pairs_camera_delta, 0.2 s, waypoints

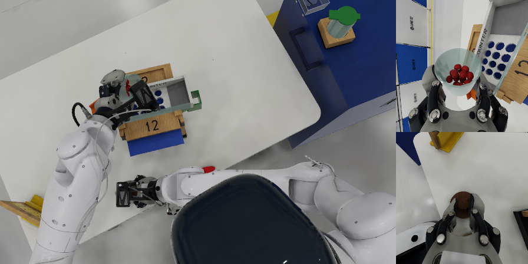R -216 181 1246, -81 14 56, -3 -98 20, 27. L -180 -110 1021, 22 -66 71, 40 73 56, 75. Camera 1299, 0 -20 -98

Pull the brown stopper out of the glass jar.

R: position x=+0 y=+1 z=+0 rotation rx=-0.1 ry=+0.1 rz=-0.3 grip=-27 | L: position x=-1 y=-1 z=-1 rotation rx=+0.1 ry=-0.4 rz=-0.1 grip=-40
